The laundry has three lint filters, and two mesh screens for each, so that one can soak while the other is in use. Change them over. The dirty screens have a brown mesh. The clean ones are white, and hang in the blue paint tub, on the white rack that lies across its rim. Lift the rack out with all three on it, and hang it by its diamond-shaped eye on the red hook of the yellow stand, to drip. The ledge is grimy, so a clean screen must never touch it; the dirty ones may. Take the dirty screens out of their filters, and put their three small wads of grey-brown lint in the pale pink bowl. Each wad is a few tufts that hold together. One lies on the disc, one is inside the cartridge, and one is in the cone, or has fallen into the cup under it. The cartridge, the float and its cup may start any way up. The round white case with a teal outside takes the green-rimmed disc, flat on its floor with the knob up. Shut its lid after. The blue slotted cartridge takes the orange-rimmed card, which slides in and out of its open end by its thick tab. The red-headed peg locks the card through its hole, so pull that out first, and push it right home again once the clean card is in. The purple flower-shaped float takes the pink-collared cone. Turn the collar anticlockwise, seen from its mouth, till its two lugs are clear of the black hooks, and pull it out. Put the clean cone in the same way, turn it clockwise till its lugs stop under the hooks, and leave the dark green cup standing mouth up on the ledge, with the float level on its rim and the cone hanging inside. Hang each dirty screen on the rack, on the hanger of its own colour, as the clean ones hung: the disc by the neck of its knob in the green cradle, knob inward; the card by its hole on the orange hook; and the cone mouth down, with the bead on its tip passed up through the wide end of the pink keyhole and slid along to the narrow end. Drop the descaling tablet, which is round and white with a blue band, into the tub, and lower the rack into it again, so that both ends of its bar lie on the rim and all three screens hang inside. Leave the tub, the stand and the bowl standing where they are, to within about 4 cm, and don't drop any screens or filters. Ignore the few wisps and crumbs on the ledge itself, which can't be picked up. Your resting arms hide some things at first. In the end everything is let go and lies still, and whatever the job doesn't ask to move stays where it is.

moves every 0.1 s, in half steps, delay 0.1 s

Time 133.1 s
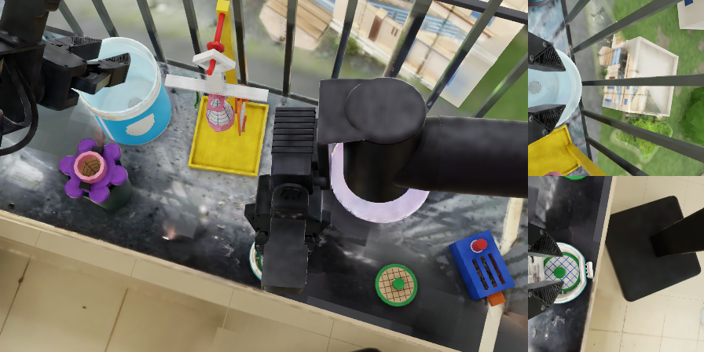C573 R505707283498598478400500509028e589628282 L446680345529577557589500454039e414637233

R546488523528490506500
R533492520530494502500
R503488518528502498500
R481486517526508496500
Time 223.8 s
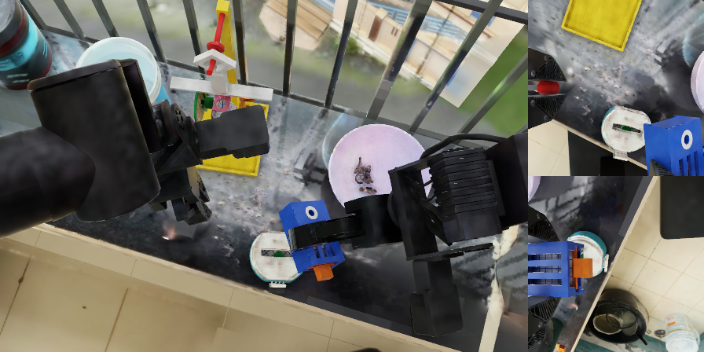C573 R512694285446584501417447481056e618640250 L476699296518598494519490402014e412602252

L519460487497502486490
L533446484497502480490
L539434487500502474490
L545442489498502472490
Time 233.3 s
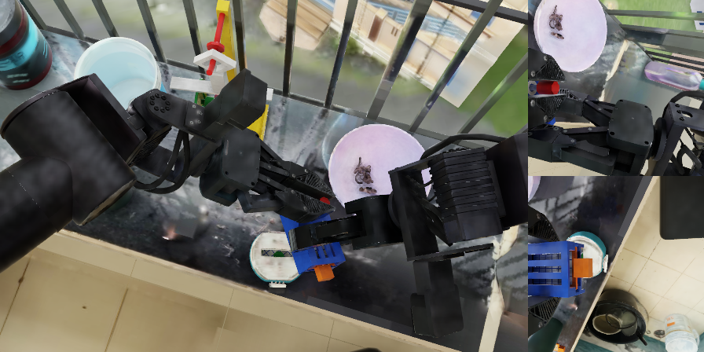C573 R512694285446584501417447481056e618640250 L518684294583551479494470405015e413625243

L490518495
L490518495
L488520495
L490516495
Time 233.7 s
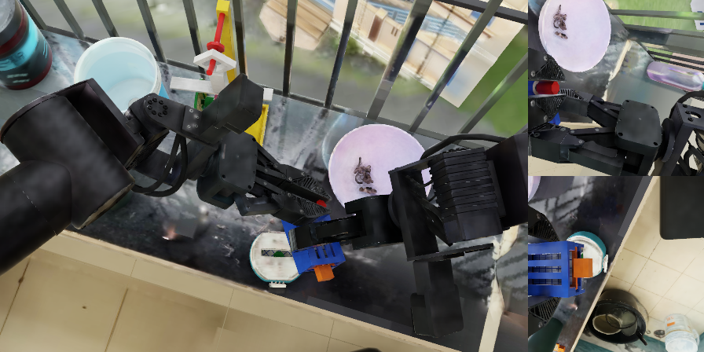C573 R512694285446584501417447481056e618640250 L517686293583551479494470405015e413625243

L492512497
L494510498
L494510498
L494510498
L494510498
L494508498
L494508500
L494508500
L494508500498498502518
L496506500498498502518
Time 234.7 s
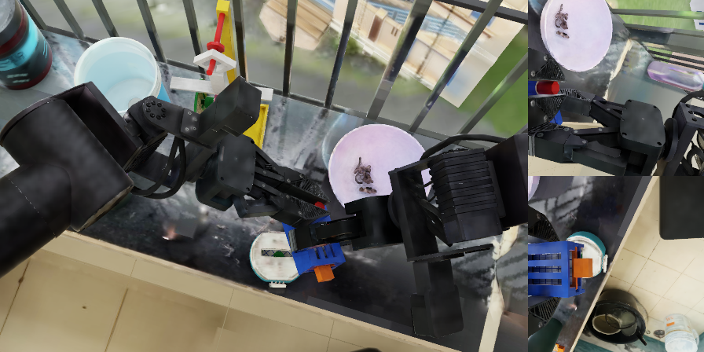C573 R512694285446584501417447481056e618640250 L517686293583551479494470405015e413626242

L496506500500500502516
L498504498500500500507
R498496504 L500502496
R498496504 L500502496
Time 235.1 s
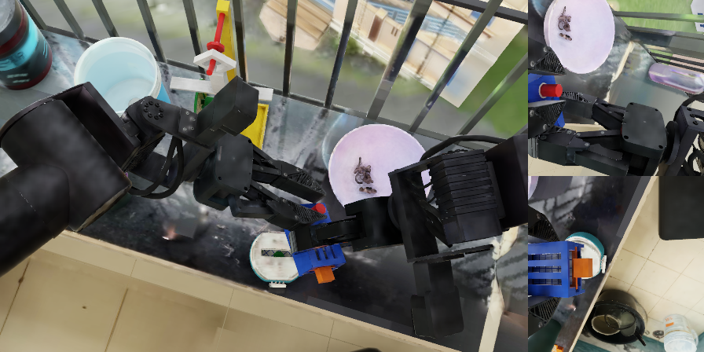C573 R512694284446584500417447481056e618640250 L516687293583551480495470405030e412626242

R498498504 L500502496
R498498504 L500502496
R498498504 L486488501
R500498504 L471472506
L471470508
L479476511
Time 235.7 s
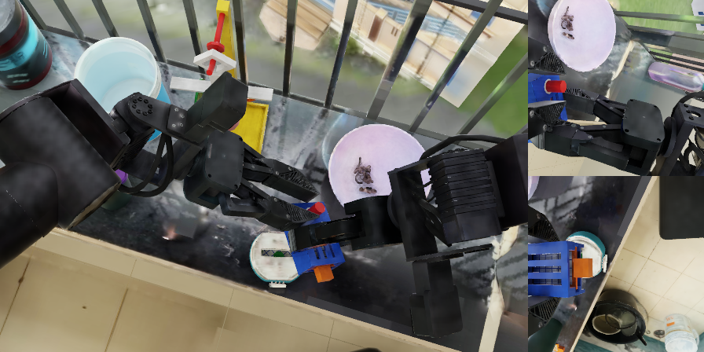C573 R512694285446584501417447481056e618640250 L513685293583551479495469405031e410624241

L464480497504492496500
L443480488504484494500
R498500496 L429484479504482494500
R498500496 L455486485504488494500
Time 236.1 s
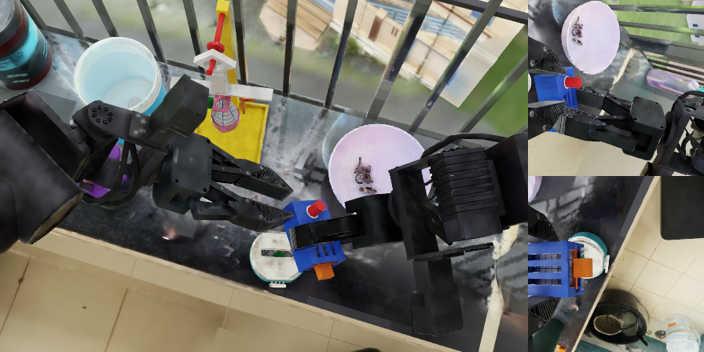C573 R512694285446584501417447481056e618640250 L503682292585550486502470405031e404622234

R518512477501500490490 L457488485504486494500e466500439
R537526461505500480490 L447486480507484492500
R546532445506498478490 L432490475507480492500
R531522456501498484490 L453494483504486494500
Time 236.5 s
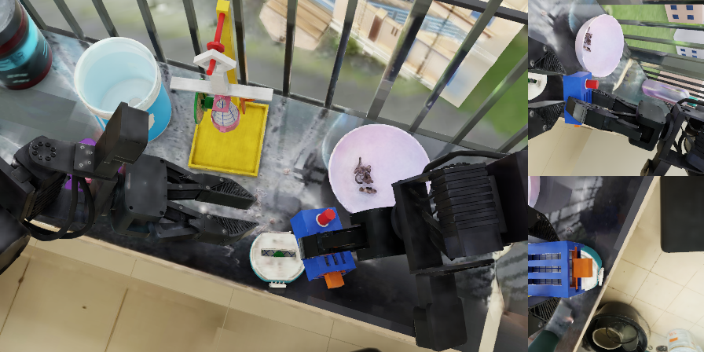C573 R517696282454588505413455480056e620639248 L492680289588547497511473404031e396620221

R535526466503500484490 L453494485504486494500
R544532471507500480490 L445490484509482491500
R553538462508498476490 L429496481509478493500
R536526469503498484490 L451500482504484494500
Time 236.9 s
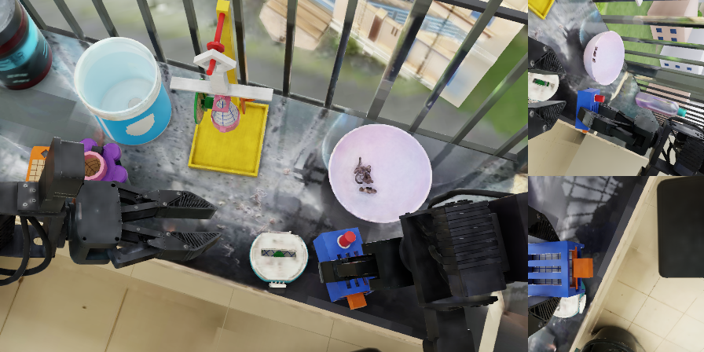C573 R526702276466594509408469478056e624638244 L481680286590543510521477405031e391616209

R540528479505500484490 L453498487506484494500
R557536494511502481490 L443496488511480493500
R563540489512502479490 L429504485511476493500
R539526487505500486490 L455506489504484494500
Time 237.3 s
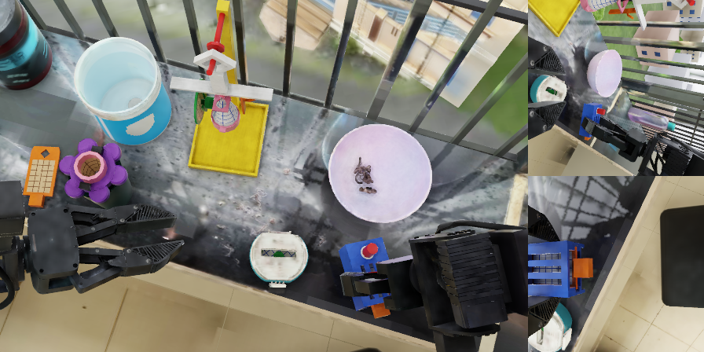C573 R535708275478596516404482477056e626636241 L469679283589538524533482407031e388612199

R539524493505500486490 L456508493506484494500
R556528508511502483490 L444502500513480493500
R564532507511504481490 L430516495510476495500
R538536499505502488490e501506480 L434520501511476493500
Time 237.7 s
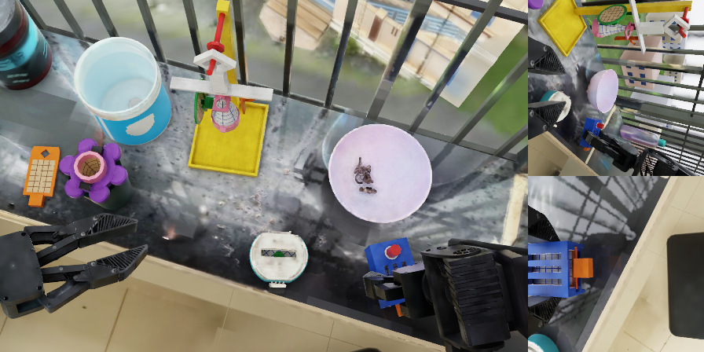C573 R545713276490597524403495478056e629634238 L458681282587532538544486411031e387610193

R515542493e491518481 L433520507513476493500
R504538494498502498490 L441520510512478495500
R502522494 L448524520512478495500e512540495
R498508494 L450528532515476493500e518556501
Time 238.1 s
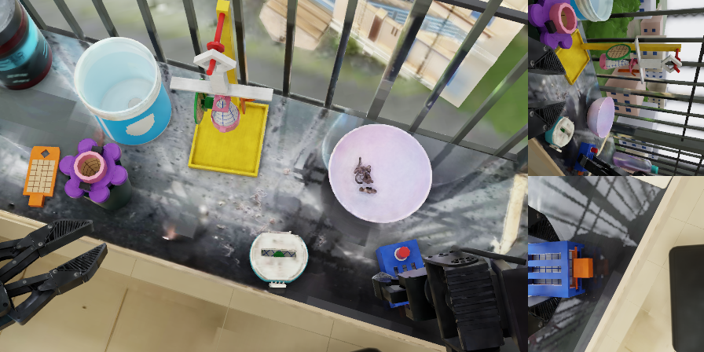C573 R549720277494596526402499479056e628636236 L444684284580525554558492419031e388612191

R500504494 L452530533515476493500
R500502494 L475522516508488497500
R500502494 L482512523508492497500
R500502496 L482508533510490497500
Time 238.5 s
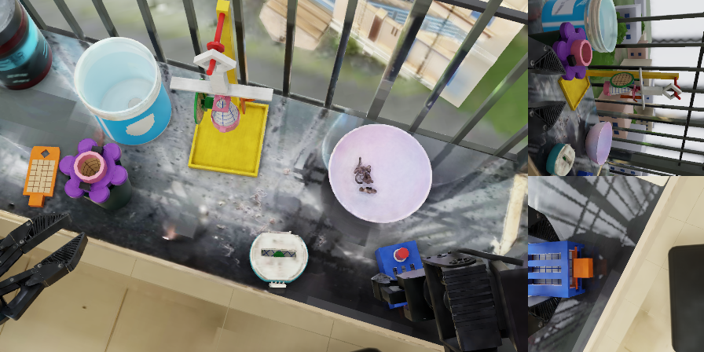C573 R549720276494597525402499479056e628636235 L436690289573519565567496426031e391621192

L484510533508490499500
L488506527506492498500
L488502525506492498500
L492500522506494496500
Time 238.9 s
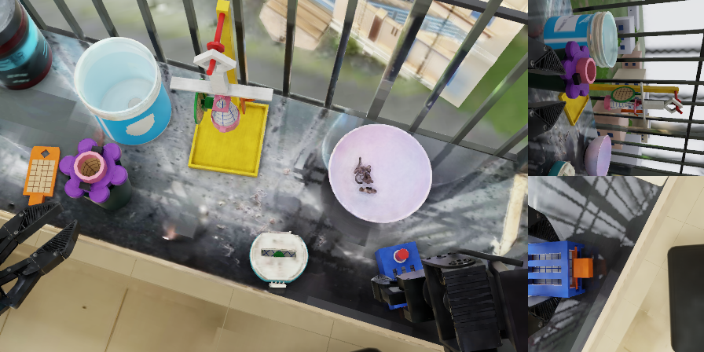C573 R549720276494597525402499479056e628636235 L432693293569516570571498430031e394627194

L495500518506496496500
L495500516506496498500
L495498514506496498500
L495496516504496498500
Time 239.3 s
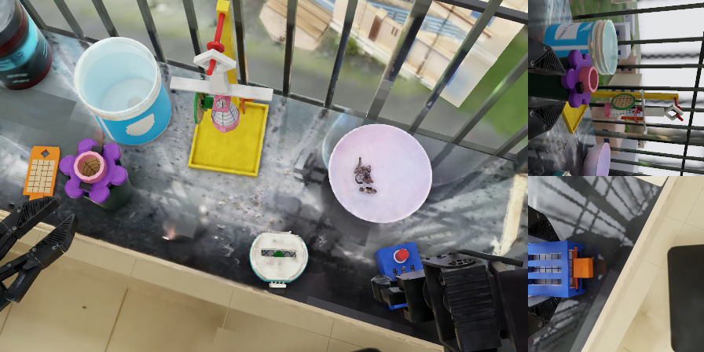C573 R549721276494597525402499479056e628636235 L431695296568514572573499432031e396630195

L495498516504496498500
L497494512
L501492508
L502492506
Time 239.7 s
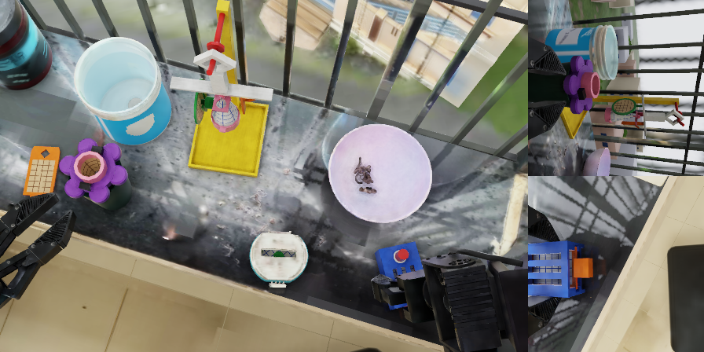C573 R549721276494597525402499479056e628636235 L430695297566513574574500433031e397632196

L502492506
L502490506
L502490506
L502492506
L502496504
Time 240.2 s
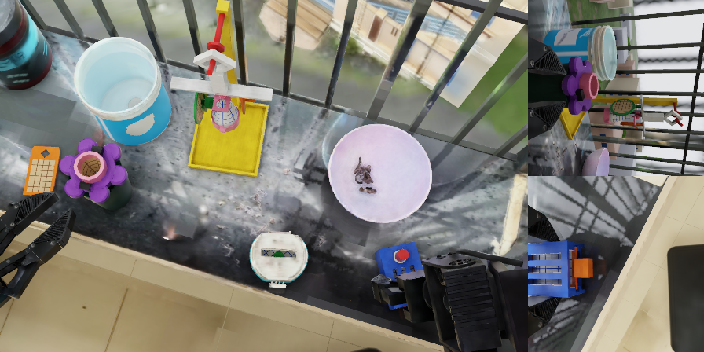C573 R549721276494597525402499479056e628636235 L430695297566513574575500433031e397632196

L502496502
hold
hold
hold
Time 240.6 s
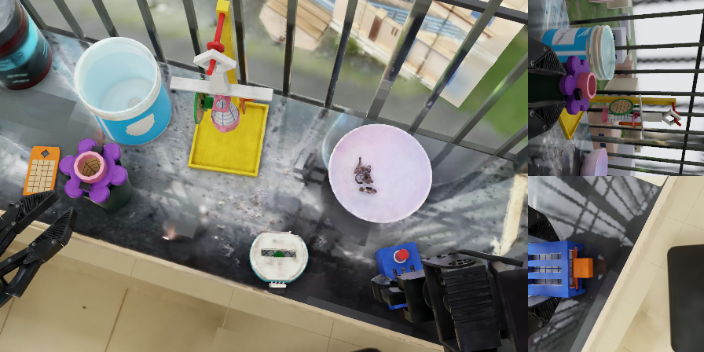C573 R549721276494597525402499479056e628636235 L430695297566512574575500433031e397632196

hold
L500500502500500500540
L500500502500500500540
L500500500500500500540
L500500500500500500540
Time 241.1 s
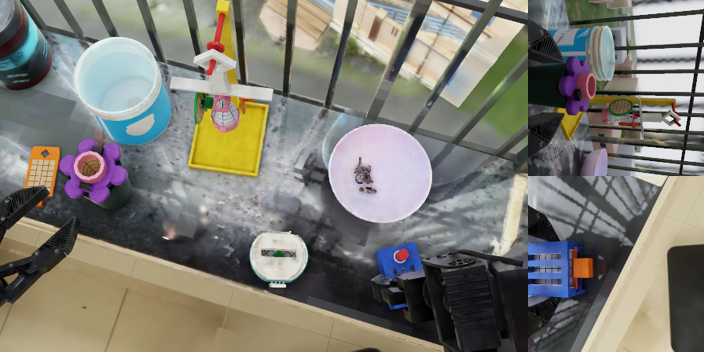C573 R549721276494597525402499479056e628636235 L430694298566512574575500433064e397632196

L500502500500500500533
L500502500500500500522
L500500500500500500510
hold
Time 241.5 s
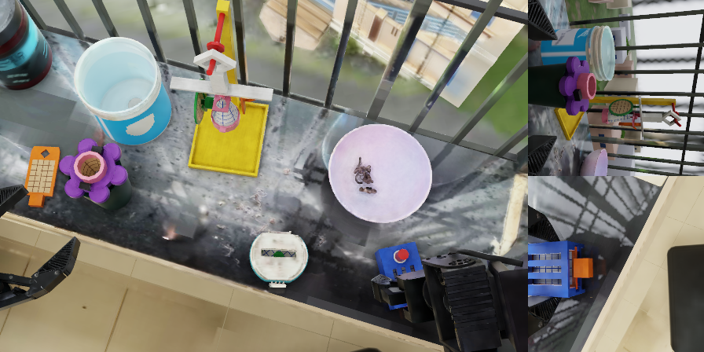C573 R549721276494597525402499479056e628636235 L430694298566512574575500433102e397632196

hold
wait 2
L519504521
L539508545
L541506547498500500500
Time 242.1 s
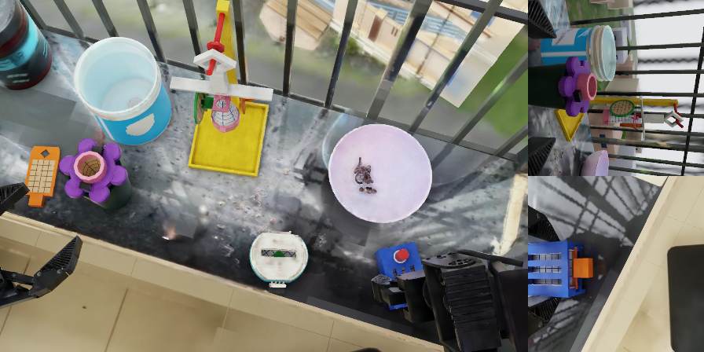C573 R549721276494597525402499479056e628636235 L432695300566512574575500434104e397633197

L535504543
L531504538
L534504535
L524506528
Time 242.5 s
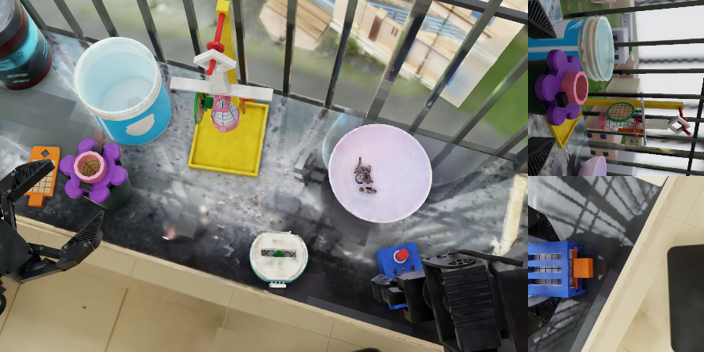C573 R549721276494597525402499479056e628636235 L439696308566513574575500434104e399635202

L517504519
L513504515
L511506513
L511506511
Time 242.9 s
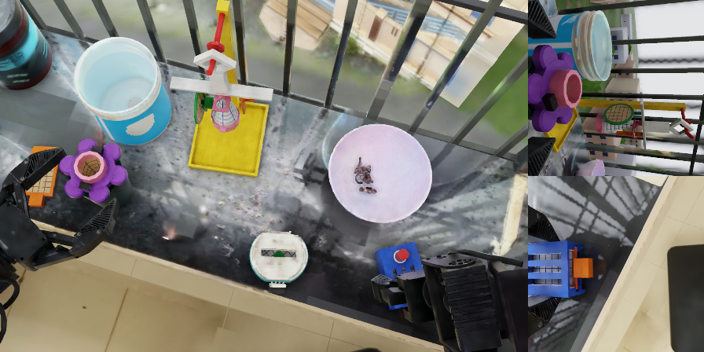C573 R549721276494597525402499479056e628636235 L442697312566513574575500434104e401637204

L511506511
L509504511498500500500
L509504509
L509502509
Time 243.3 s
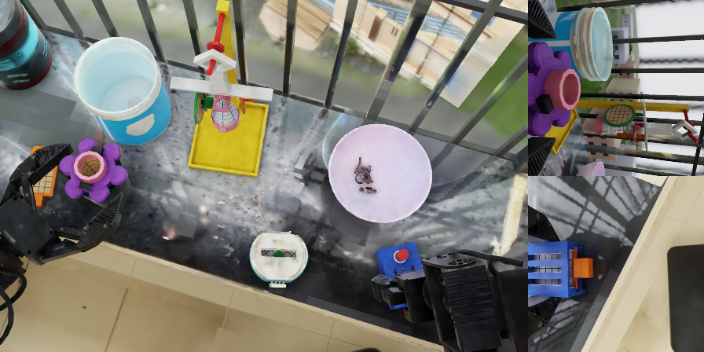C573 R549721276494597525402499479056e628636235 L444697314566513574575499434104e402638206

L512504507
L506504502
hold
hold
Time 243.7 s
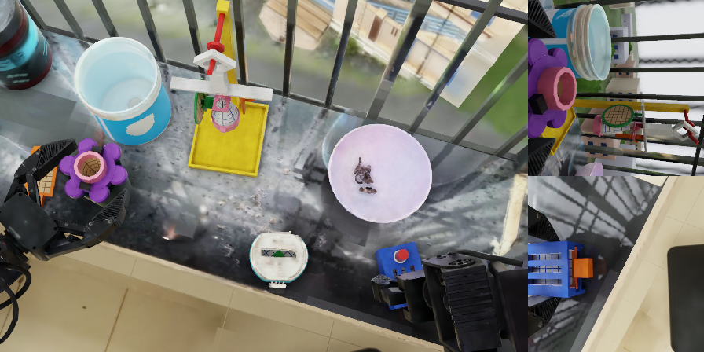C573 R549721276494597525402499479056e628636235 L445697315566513574575499434104e402638206

hold
hold
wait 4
R500500500500500500522 L500500500500500500460
R500500500500500500522 L500500500500500500460
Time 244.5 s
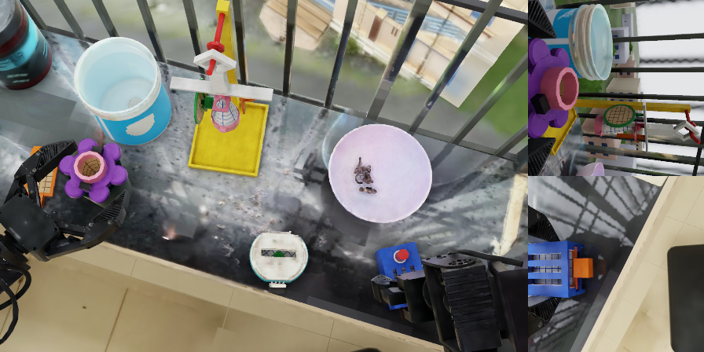C573 R549721276494597525402499479056e628636235 L445698315566513574575499434102e402638206

R500500500500500500520 L500500500500500500460
R500500500500500500509 L500500500500500500460
L500500500500500500460
L500500500500500500460
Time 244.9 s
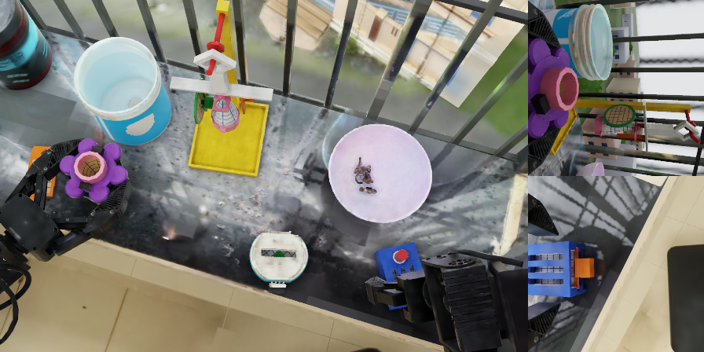C573 R549721276494597525402499479077e628636235 L445698315566513574575499434085e402638206

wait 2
R502478494 L500482500
R503456490 L500464500
R499440492504498502500 L500458502
R496438494504496502500 L500464502
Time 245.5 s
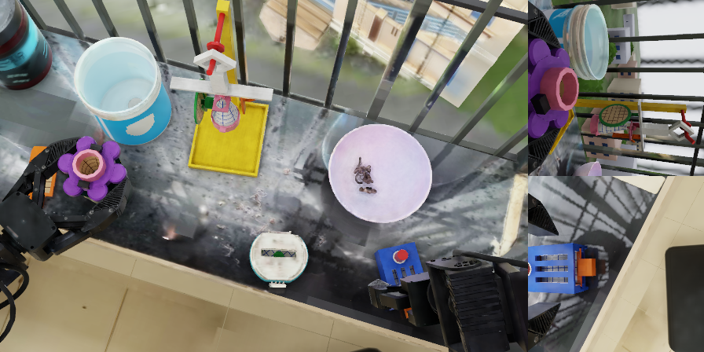C573 R549715274494597525402499479077e629634236 L445694315566514574575499434085e400635205

R476430500509488509500 L500458500
R455424511517482515500 L500448500
R441422514521478518500 L502428500500502498490
R437422515523476518500 L506414498
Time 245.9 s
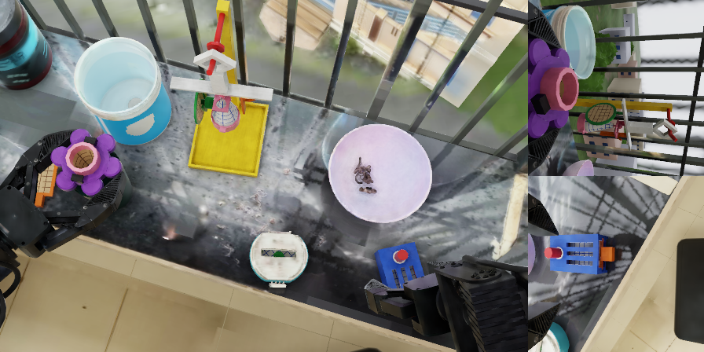C573 R543702274485594531405494470077e632630237 L445687315566514574575498434085e396629203

R441432516521480518500 L529422490499508490490
R449440514519484515500 L550442480495514484490
R453448513517486513500 L560458474491516483490
R449448512517486511500e484524503 L562466474491516483490
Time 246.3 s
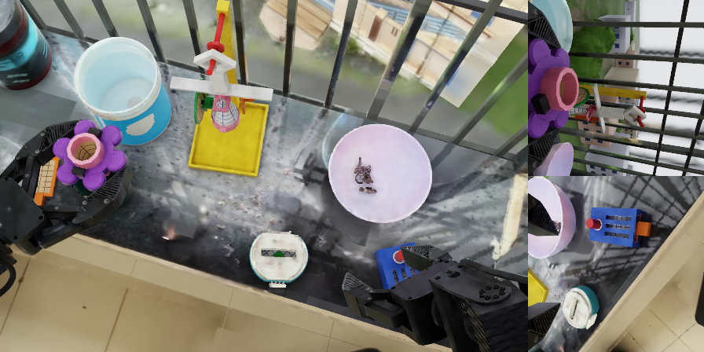C573 R532689276470587540411489456077e632630239 L452675312571512569570490429085e392623200

R447448514519486511500e478530502 L566470475491516483490e503508492
R447450516519486513500 L568478475491516483490e506514494
R447456516519486513500 L570486473493516481490
R447458518519488511500 L572500471491516481490
